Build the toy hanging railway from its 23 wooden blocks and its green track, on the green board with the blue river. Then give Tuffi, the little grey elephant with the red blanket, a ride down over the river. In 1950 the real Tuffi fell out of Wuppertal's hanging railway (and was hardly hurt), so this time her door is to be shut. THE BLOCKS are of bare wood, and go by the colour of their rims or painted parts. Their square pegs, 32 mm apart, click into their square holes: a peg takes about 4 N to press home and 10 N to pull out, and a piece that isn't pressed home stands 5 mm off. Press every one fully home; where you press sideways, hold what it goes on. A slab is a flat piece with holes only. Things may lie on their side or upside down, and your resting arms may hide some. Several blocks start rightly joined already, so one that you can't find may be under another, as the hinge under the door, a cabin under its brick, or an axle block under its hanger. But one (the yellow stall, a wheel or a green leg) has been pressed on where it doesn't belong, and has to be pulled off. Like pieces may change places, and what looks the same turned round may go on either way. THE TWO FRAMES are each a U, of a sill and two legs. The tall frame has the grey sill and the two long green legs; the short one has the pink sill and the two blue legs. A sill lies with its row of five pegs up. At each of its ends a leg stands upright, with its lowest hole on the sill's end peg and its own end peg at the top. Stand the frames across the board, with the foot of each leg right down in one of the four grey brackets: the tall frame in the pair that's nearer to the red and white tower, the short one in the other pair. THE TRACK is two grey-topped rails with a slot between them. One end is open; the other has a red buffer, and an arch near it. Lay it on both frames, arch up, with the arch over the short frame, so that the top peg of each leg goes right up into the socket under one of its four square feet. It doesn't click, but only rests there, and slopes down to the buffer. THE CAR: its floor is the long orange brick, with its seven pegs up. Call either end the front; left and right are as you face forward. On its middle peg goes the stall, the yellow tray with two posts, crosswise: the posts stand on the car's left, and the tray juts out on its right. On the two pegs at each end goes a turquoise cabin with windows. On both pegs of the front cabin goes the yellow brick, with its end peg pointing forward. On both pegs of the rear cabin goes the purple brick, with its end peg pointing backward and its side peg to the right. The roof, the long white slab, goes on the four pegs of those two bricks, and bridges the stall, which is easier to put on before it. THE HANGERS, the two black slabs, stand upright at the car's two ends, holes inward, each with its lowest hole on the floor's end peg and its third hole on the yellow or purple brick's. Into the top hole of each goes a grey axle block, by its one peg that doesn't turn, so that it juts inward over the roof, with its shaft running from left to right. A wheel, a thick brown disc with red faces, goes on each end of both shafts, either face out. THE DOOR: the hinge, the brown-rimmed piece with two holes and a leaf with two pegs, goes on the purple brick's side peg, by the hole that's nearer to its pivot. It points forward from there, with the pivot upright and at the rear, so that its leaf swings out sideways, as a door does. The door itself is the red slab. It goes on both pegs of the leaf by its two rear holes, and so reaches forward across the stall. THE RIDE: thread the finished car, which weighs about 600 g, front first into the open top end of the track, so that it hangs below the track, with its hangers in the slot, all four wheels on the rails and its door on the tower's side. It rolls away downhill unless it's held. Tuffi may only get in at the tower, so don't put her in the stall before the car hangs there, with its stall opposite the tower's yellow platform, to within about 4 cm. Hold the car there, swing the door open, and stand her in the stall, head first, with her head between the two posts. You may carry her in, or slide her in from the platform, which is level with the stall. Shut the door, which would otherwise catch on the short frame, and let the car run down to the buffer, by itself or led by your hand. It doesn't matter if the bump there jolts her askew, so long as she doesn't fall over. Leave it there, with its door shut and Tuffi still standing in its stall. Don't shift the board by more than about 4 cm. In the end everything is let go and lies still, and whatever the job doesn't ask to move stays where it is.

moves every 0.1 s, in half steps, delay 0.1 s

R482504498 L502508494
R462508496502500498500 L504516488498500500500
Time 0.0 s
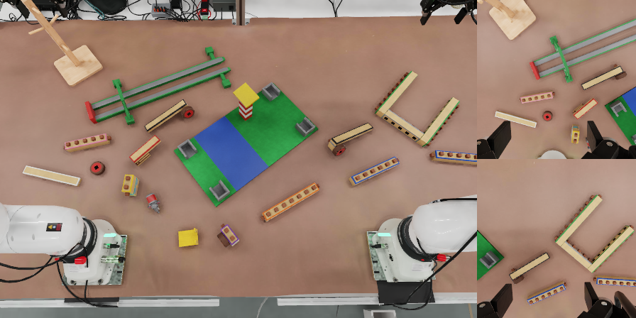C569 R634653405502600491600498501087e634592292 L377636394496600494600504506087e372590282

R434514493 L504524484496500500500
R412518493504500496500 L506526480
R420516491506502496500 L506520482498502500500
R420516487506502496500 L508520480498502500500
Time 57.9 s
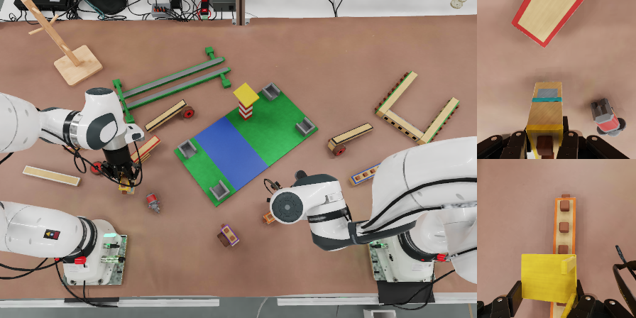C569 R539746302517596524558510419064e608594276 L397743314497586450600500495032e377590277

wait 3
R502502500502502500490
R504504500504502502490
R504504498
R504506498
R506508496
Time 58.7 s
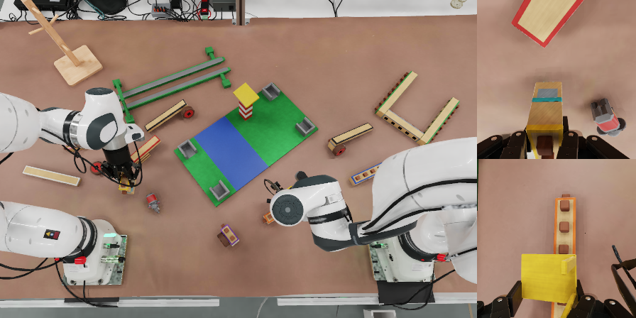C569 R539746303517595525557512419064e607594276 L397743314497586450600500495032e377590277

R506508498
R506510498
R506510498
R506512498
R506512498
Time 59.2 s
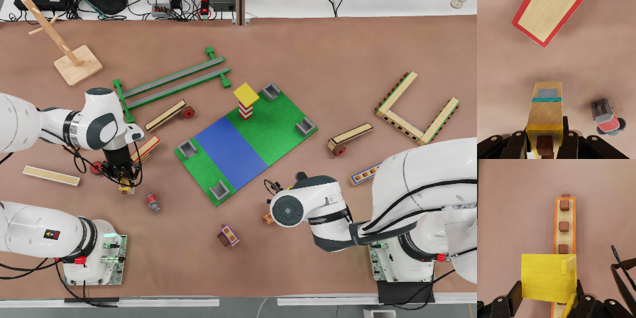C569 R539746303517595526557512419064e607594276 L397743314497586450600500495032e377590277

R504512498
R500510498
R498510496
R498510496
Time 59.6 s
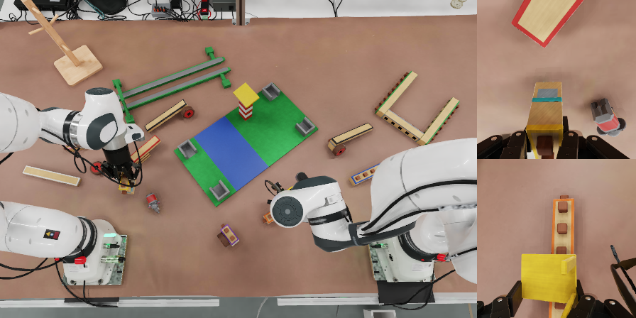C569 R540747303518595526557511419064e607594276 L397743314497586450600500495032e377590277

R496510496
R496512496
R496510496
R496510496
R496510496
R496510496
R496510496
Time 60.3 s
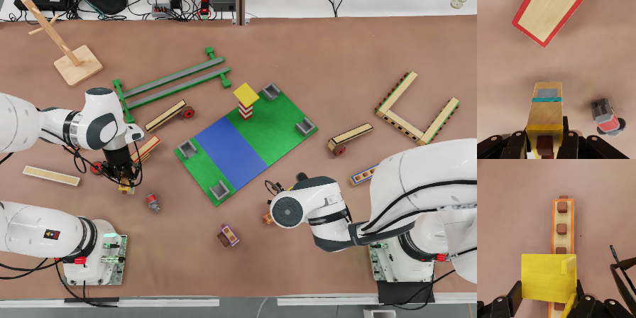C569 R540748303518595526557512419064e606594276 L397743314497586450600500495032e377590277

R498510496
R500510498
R502506500
hold
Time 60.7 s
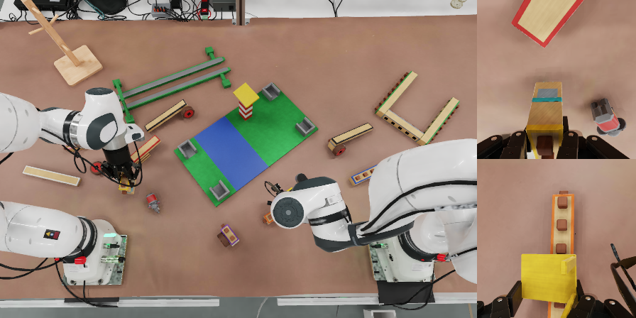C569 R539749302516595525557512419064e606595276 L397743314497586450600500495032e377590277

hold
R502506500
R502512500
R502516500
R502522500500500502490
R502526500
R502532500
R502534498500500504490
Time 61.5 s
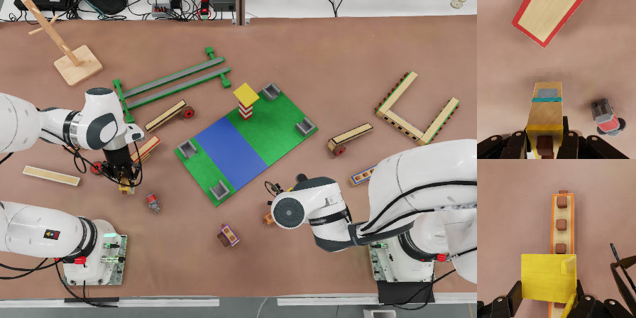C569 R539749302516595526557512419064e605595276 L397743314497586450600500495032e377590277

R502536498
R502536498
R500536498
R502536500
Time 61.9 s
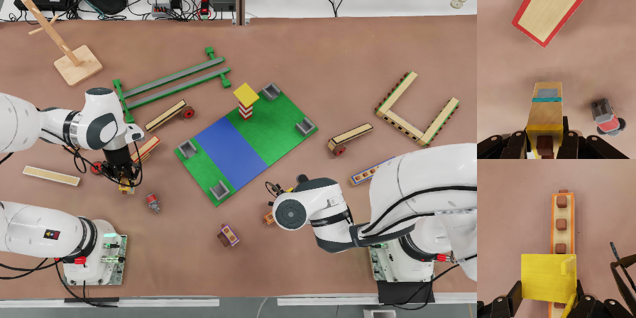C569 R539749302515595527557514419064e605595274 L397743314497586450600500495032e377590277

R502536500
R502536500
R504536500e468512484
R504536500e466512482
R504536498
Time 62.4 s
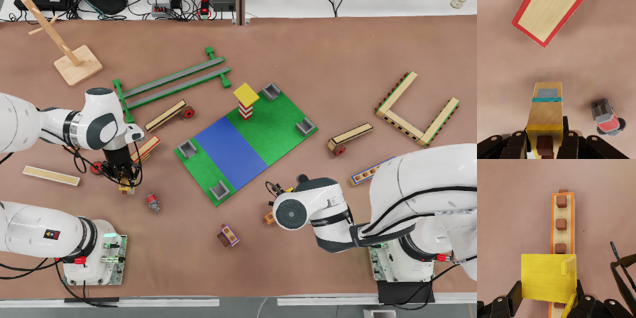C569 R539749302514595527557514419064e606595274 L397743314497586450600500495032e377590277

R504526498
R504518498496500494490
R504514498496500492490
R504508498496498492490
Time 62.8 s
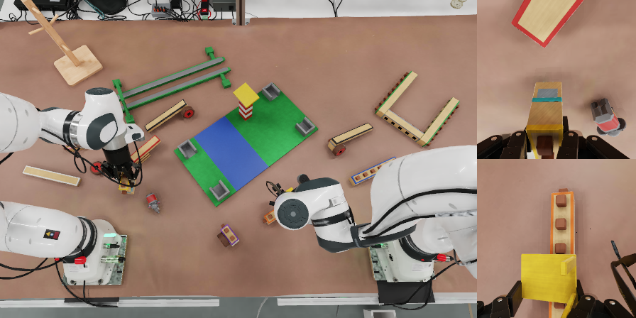C569 R539749302513596526556515419064e606595273 L397743314497586450600500495032e377590277

R504508498498498492490
R504508498498498492490
R504508498498498492520
R504508498498498492520
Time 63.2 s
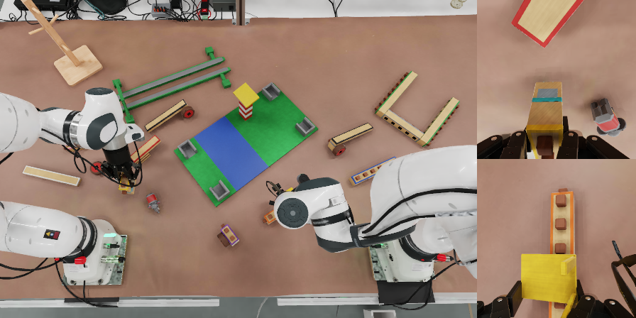C569 R539749302513596526556514418064e605595273 L397743314497586450600500495032e377590277

R504508498498498492520
R502506498498498492513
R498500500
R496496504
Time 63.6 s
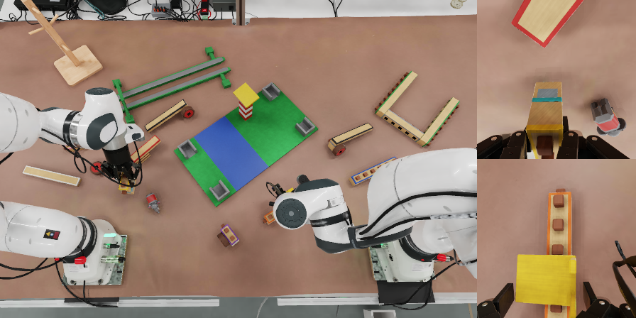C569 R540751302515596525557512419084e604595273 L397743314497586450600500495032e377590277

R498494506
R498494504
R498496502
hold
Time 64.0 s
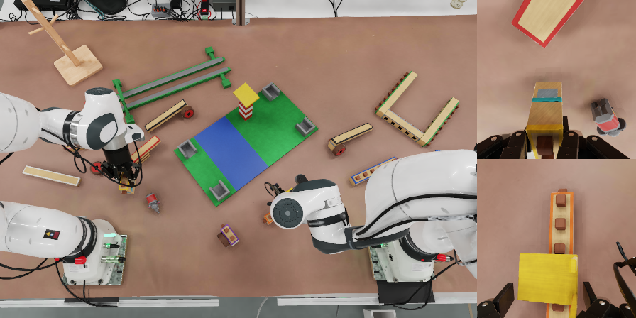C569 R539750302517595526558512419084e603595272 L397743314497586450600500495032e377590277

hold
hold
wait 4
R502498500500500500460
R502498500500500500460
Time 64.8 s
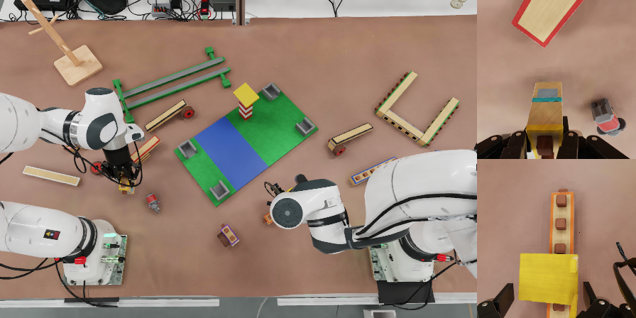C569 R539750302517595526557512419083e603595272 L397743314497586450600500495032e377590277

R502498500500500500460
R506500500500500500460
R508502500500500500460
R508502500500500500460
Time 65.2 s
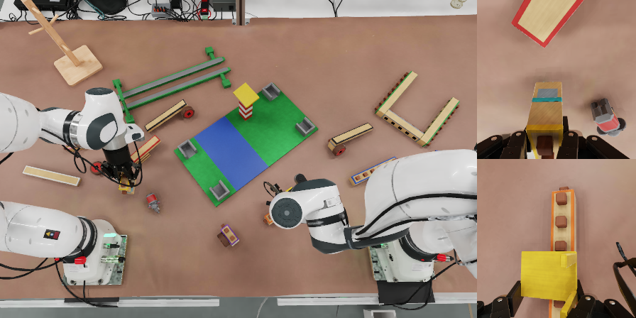C569 R539750302516595526557512419064e603595272 L397743314497586450600500495032e377590277

R508502498500500500460
R506500498
R506500500
R506500500
R506500500
R506508498
R506514498
R506522498
R506530498500500504490
R506538498500502506490
R506548496500502508490
R506550496500500506490e458518472
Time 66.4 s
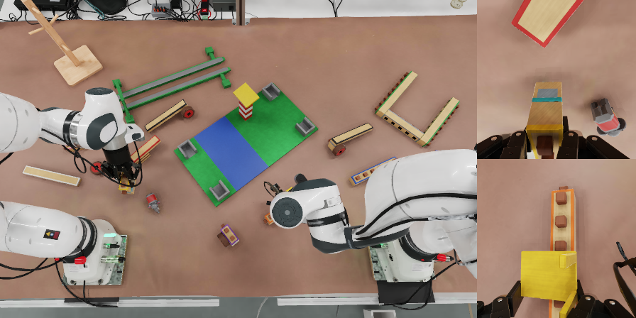C569 R539750302516595525557512419064e603595272 L397743314497586450600500495032e377590277

R508554494e452522466
R506554494
R504554496504500502490
R506554498
